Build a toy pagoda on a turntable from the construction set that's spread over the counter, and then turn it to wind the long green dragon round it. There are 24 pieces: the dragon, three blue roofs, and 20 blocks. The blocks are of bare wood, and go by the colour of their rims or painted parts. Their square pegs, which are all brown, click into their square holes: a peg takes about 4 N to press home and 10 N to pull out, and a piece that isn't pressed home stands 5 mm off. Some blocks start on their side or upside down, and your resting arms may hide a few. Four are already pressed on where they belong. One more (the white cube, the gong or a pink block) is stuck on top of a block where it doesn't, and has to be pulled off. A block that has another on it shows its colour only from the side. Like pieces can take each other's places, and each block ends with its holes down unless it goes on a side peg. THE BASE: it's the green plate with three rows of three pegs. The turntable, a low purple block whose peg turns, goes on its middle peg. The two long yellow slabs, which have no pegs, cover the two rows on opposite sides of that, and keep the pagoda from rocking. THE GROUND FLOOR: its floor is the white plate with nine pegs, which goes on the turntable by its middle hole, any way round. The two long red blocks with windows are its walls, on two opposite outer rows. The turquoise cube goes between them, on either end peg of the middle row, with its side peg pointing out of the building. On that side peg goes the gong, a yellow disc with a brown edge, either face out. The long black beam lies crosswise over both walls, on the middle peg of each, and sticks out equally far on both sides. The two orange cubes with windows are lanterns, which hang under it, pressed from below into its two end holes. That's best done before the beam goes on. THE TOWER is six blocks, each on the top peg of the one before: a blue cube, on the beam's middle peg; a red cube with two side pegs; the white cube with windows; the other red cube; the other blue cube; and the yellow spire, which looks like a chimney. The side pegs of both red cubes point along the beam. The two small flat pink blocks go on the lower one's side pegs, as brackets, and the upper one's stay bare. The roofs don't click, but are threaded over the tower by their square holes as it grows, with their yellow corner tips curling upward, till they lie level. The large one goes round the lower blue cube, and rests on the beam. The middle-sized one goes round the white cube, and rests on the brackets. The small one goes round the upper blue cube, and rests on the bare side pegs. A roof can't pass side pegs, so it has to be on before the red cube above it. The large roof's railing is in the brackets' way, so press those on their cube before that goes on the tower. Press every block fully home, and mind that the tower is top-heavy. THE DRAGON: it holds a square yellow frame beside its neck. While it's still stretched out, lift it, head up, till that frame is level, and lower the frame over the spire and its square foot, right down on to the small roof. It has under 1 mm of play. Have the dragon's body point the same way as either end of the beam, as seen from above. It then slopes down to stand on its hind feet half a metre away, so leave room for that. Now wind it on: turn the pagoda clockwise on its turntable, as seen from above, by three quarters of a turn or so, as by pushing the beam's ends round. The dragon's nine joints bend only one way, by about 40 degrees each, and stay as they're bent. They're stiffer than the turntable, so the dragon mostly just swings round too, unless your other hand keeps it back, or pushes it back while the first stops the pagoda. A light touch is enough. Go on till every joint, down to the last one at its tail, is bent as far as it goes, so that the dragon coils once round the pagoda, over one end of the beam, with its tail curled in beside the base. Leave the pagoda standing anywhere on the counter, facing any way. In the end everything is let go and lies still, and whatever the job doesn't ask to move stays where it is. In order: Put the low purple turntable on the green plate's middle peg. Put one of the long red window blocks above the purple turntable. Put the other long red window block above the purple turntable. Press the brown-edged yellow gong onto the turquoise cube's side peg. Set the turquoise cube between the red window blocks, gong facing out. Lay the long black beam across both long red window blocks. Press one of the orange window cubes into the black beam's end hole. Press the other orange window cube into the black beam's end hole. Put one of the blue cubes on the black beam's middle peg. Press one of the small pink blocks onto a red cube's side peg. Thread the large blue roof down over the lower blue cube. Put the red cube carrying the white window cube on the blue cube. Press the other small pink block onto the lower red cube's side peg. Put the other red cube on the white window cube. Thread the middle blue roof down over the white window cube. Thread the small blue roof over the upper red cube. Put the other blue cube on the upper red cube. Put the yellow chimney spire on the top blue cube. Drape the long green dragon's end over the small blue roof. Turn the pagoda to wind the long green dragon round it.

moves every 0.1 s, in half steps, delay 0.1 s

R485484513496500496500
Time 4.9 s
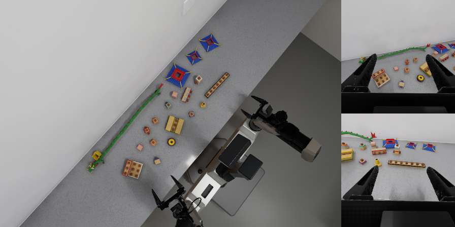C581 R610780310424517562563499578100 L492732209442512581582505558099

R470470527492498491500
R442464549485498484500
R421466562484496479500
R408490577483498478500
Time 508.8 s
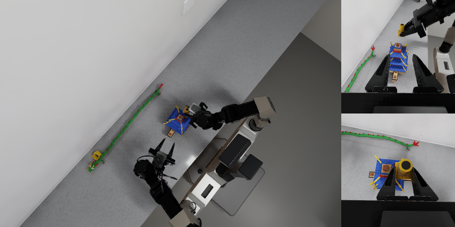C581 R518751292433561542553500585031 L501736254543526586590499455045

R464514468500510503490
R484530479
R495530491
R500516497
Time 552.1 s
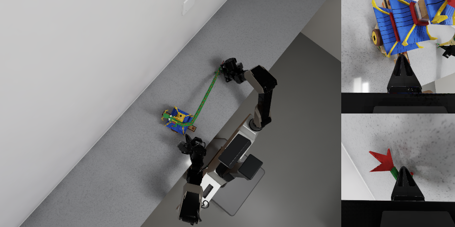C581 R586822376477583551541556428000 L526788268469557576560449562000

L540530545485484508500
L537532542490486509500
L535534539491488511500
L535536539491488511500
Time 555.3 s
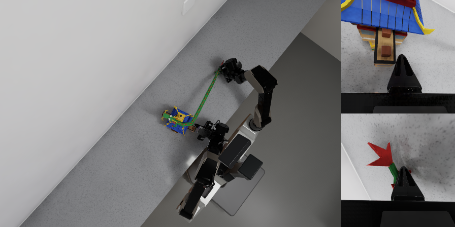C581 R585822375471583547557555439000 L539808282437554556548471583000

R490500485 L485500450
R479500476 L475498439
R469500471 L471494443
R465500470 L463492450
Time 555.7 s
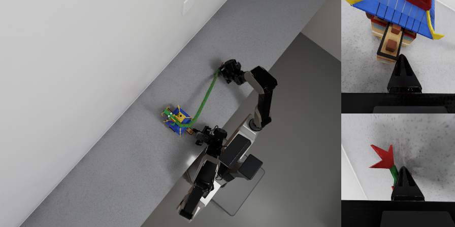C581 R582822371471583547557555439000 L536808272437554556548471583000

R465500467 L456494454
R461500465 L446496460
R461500465 L440496462500500500500
R460500464 L437496471503504497500
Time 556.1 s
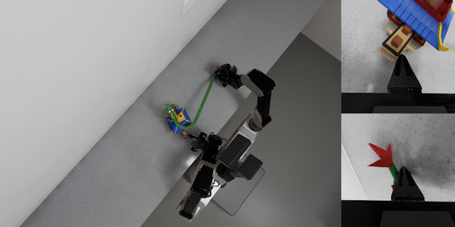C581 R575822365471583547557555439000 L528808265437553557550471582000

R460500461 L433496476505506493500
R458500459 L429496483511508482500
R457500461 L427496487516510475500
R461500462 L427496493519506470500
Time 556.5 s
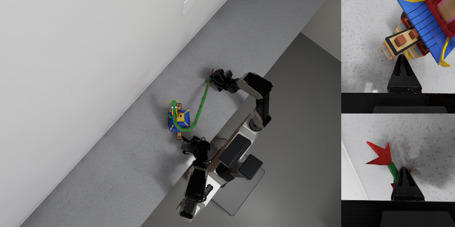C581 R568822357471583548557555439000 L518808263451556567553459574000

R464500465 L431496497521506463500
R468502470 L438496502517506458500
R469504471 L438498502514502458500
R470504473500496500500 L440496508514500455500
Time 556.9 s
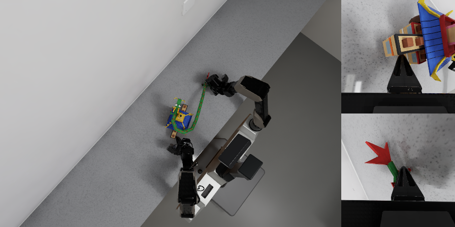C581 R561822351471583547557555439000 L510808264475559577543436563000

R469502471 L444498509511502455500
R470502473500494500500 L445500514508502455500
R466502471500490500500 L445500519507502454500
R462504467499484499500 L443504526505504455500
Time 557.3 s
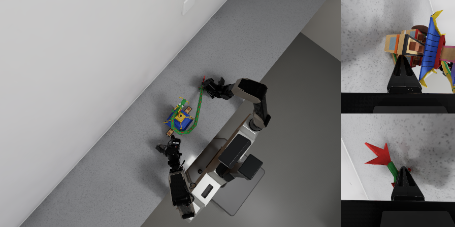C581 R555822346468583546560555442000 L503807267500558581522420557000

R458504462499480499500 L441506533502504458500
R454502460500478500500 L445506541505508466500
R453502459499478501500 L451506544507512472500
R451502457497478503500 L461510543508516476500
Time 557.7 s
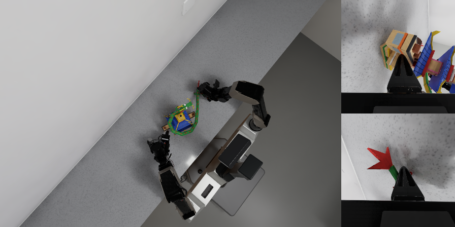C581 R546822338461583541567555451000 L496805274522551583505414551000

R451504457494478502500 L468514542510518481500
R451504457494474502500 L475516541509518486500
R453502459496470501500 L479518540509518489500
R451502460497466503500 L485516537507514493500
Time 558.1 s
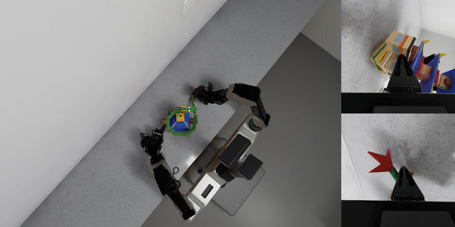C581 R537822330453583530575555463000 L492805282539540583502410543000

R450502462499462501500 L488516535506510495500
R452504467497464500500 L496514522503508495500
R453502475497468500500 L498512515502506496500
R461502484499476501500 L500510508
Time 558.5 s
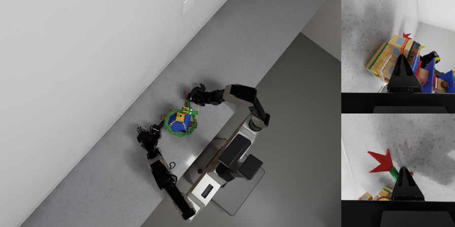C581 R528822323447583515582555483000 L491806287545536582502408539000

R471502488499484501500 L500508506
R486504494499492499500 L500506503
R495502497 L500506500
L500504500
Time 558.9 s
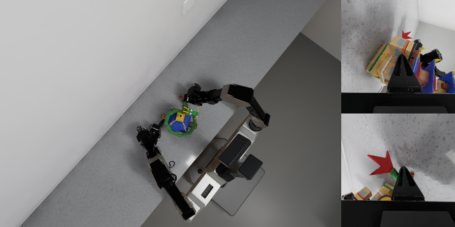C581 R524822322446583511582555488000 L491807288545536582502408539000

L500504500
L500504500
L501504501
L501504501
L501504499
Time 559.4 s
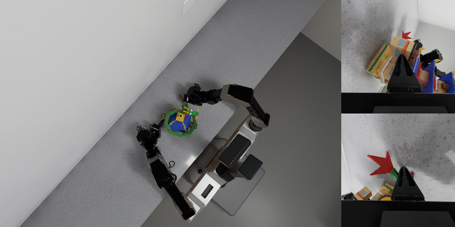C581 R524822322446583511583555488000 L491807288545536582502408539000

hold
R512496505507506499500 L497504500501504499500
R522488510514512498500 L494506502503506497500
R493488495504490499500 L491508502
R457490479490466501500 L494508500
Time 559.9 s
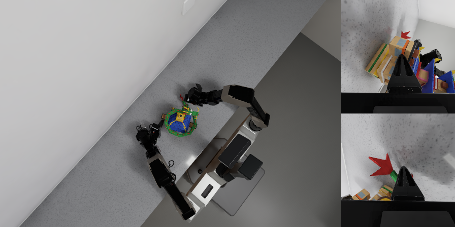C581 R526821322447584515583554490000 L491807289548534581502408538000

R447496480480460504500 L499506499
R454500482474460504500
R467502487471468504500
R471500486470476505500
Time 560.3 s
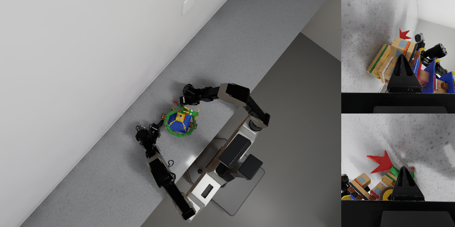C581 R516820314445582482582557507000 L490807289548534581501408538000

R480500486470482505500
R485500489471486504500
R492500494477490504500
R493500495480492504500
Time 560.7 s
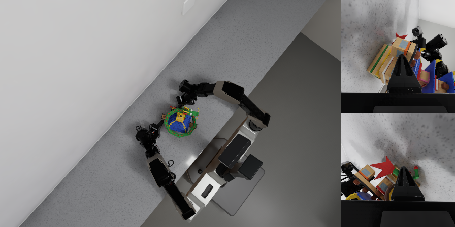C581 R513820311446574460579561504000 L490808289548534581501408538000

R497500497486494502500
R497500500489496502500
R497498500494498502500
hold
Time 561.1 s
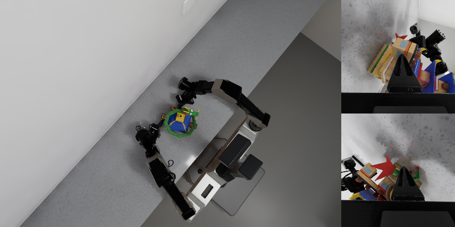C581 R513821310446569452578562502000 L490808289548534581501408538000

hold
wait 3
R504498526 L487490479
R506496548 L474482459
R517490555 L457470437
